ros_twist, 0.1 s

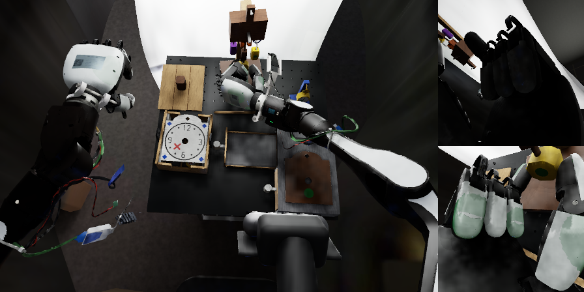R 637 44 65, 78 1 -63, -1 -100 -3, 30, tips 40 99 69, 43 46 77, 23 76 1, 39 72 -12, 53 71 -25. L 444 293 248, 36 -55 -75, 92 10 37, 28, tips 33 -100 75, 36 -49 83, 15 -76 10, 30 -76 -4, 44 -76 -15. Camera 114 81 784, 36 2 -93, 6 -100 0

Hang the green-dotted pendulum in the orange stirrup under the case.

right_twist: {linear: {x: 0.006, y: -0.004, z: 0.010}, angular: {x: 0.01, y: -0.03, z: -0.01}}
right_gripper: {position: 0.000}
right_thumb: {thumb_x: 0.000, thumb_y: 0.000, thumb_z: 0.000}
right_index: {index_x: 0.000, index_y: 0.000, index_z: 0.000}
right_middle: {middle_x: 0.000, middle_y: 0.000, middle_z: 0.000}
right_ring: {ring_x: 0.000, ring_y: 0.000, ring_z: 0.000}
right_little: {little_x: 0.000, little_y: 0.000, little_z: 0.000}
left_twist: {linear: {x: 0.000, y: 0.000, z: 0.000}, angular: {x: 0.00, y: 0.00, z: 0.00}}
left_gripper: {position: 0.033}
left_thumb: {thumb_x: 0.000, thumb_y: 0.000, thumb_z: 0.000}
left_index: {index_x: 0.000, index_y: 0.000, index_z: 0.000}
left_middle: {middle_x: 0.000, middle_y: 0.000, middle_z: 0.000}
left_ring: {ring_x: 0.000, ring_y: 0.000, ring_z: 0.000}
left_little: {little_x: 0.000, little_y: 0.000, little_z: 0.000}
